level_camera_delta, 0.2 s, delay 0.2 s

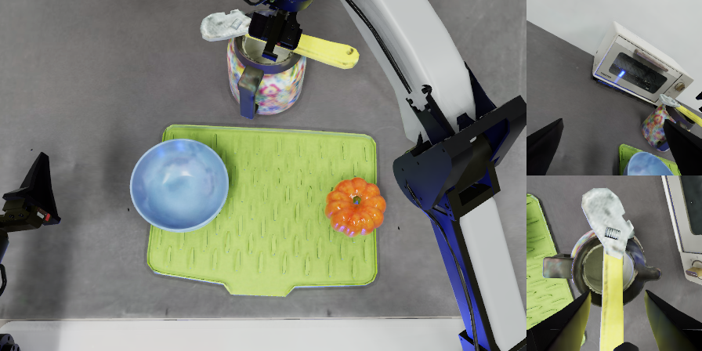R 27 657 473, -15 96 24, 30 -18 93, 47. L -279 654 263, 17 17 97, 86 -51 -6, 88. Camera 844, 1 93 36, 100 -1 0

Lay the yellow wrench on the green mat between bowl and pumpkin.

R497524503494503497495
